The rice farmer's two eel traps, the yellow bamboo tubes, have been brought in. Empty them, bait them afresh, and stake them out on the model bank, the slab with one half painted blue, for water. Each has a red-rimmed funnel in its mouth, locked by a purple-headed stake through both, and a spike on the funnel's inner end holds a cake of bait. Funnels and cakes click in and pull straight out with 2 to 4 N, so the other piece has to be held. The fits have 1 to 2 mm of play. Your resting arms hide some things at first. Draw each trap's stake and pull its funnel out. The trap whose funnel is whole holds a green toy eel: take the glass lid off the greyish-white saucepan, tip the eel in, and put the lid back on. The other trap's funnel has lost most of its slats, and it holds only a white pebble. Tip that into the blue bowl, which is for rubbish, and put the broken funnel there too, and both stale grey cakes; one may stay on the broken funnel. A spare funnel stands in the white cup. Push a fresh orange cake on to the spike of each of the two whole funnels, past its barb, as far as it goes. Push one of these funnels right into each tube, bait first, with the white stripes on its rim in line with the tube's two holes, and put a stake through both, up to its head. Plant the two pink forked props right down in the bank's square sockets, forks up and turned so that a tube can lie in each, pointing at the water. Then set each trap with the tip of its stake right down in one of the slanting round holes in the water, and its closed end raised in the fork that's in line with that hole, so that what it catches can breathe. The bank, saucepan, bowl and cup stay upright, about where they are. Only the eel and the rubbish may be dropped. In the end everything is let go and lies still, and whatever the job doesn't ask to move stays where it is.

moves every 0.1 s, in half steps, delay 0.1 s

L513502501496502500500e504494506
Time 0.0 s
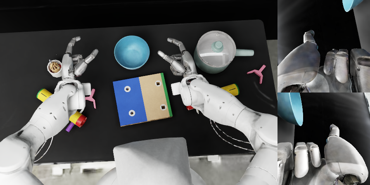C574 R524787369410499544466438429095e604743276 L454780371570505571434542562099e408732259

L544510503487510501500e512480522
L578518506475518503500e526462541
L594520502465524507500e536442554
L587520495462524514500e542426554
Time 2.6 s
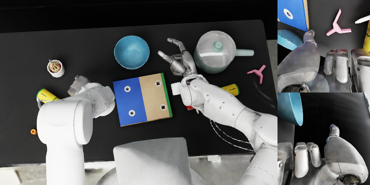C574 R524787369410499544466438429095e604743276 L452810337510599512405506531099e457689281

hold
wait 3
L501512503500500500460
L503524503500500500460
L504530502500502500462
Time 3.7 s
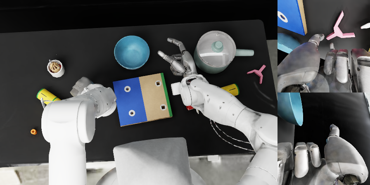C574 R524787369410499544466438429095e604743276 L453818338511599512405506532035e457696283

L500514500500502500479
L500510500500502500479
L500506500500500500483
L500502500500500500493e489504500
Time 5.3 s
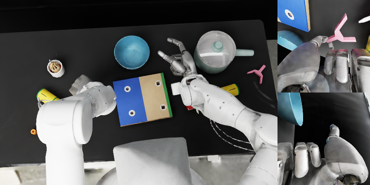C574 R524787369410499544466438429095e604743276 L453809338510599512406506533010e456689281

hold
hold
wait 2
L507502499500496494500e494500500
L528506490499484480500e478502500
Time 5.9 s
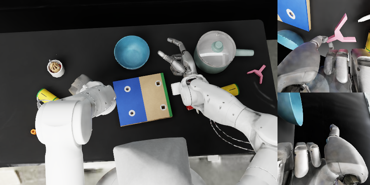C574 R524787369410499544466438429095e604743276 L454809338512599512405508531010e454688281

L555508482496472464500e460504498
L579502481494460448500e443506496
L596484488492450436500e430508492
L603460497492446430500e421508487
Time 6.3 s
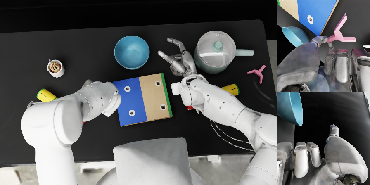C574 R524787369410499544466438429095e604743276 L471808334543589516410543503010e444689280

L601434512492444425500e417510481
L591408527493444423500e417512475
L573390539493446428500e421512472
L551384543493454434500e431512469
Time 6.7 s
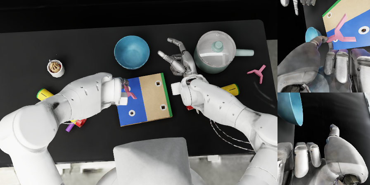C574 R524787369410499544466438429095e604743276 L492789339574556537453583469010e428691275

L529392540495462444500e442510472
L513412531498472458500e456508475
L503446519499484476500e474504485
L499480508499494491500e492502494
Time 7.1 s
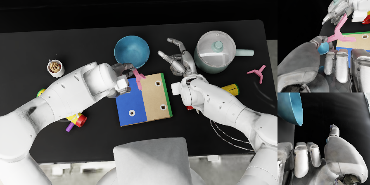C574 R524787369410499544466438429095e604743276 L497772346579534551486591461010e419693271

L501496503
hold
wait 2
R500498500503500499500e500500500
R499492497506498496500e503500499
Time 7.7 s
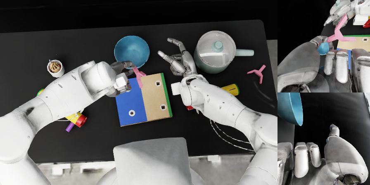C574 R524787369410499544466438429095e604743276 L497770346579532552489591460010e418693270

R496486494513496490500e506498496
R496478490519494486500e507498494
R495472487524490484500e509498493
R494468484531490483500e512498492
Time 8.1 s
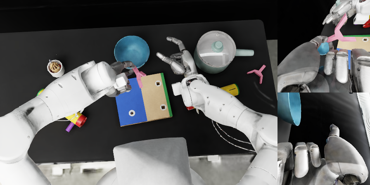C574 R523782367408503539464452420095e606742275 L497770346579532552489591460010e418693270

R489462478534490480500e512498492
R488458471538488477500e515496489
R489458469543486475500e515496489
R489458465545486475500e515496489
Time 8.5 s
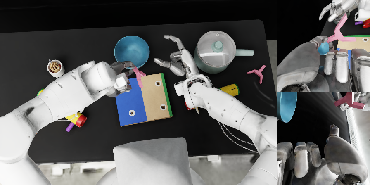C574 R521774362406508532467484407095e608742273 L497770346579532552489591460010e418693270

R486458460547486476500e515496489
R484458454549486475500e516496487
R483462452549484477500e516496487
R486468451546484478500e514496488
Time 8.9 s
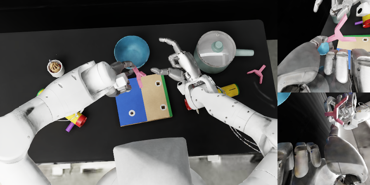C574 R518766354405515526477519405095e611741271 L497770346579532552489591460009e418693270

R486472449546486478500e514494486
R488476450543486479500e514494488
R489482452540486482500e513496490
R492486456537488485500e510496491
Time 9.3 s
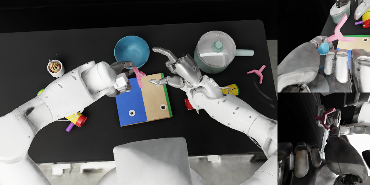C574 R515760344405522521493552415095e614740269 L497770346579532552489591460009e418693270

R493490460531490487500e510496491
R493494469524492488500e508498492
R497496477518494492500e504498495
R499498487510496496500e503498497
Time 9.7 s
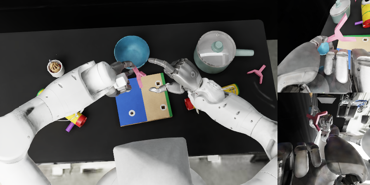C574 R513757336406527520505570428095e616739267 L497770346579532552489591460009e418693270

R500500496e501500498
hold
hold
hold
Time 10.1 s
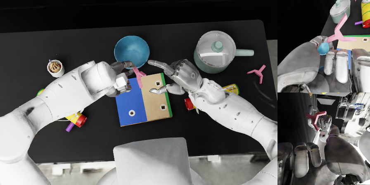C574 R513757336406527520506571430095e616739267 L497770346579532552489591460009e418693270

hold
R492502499500500500460
R485504500500500500460
R484504502502500501460
R487504505502500501479
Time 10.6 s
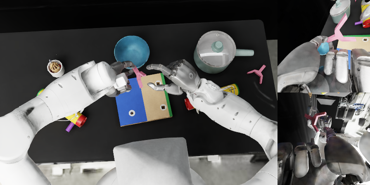C574 R511758336406527520506571430040e615741268 L497770346579532552489591460009e418693270

R488502504500500500492e492524494
R488502502e493526491
R491506501
R490504502
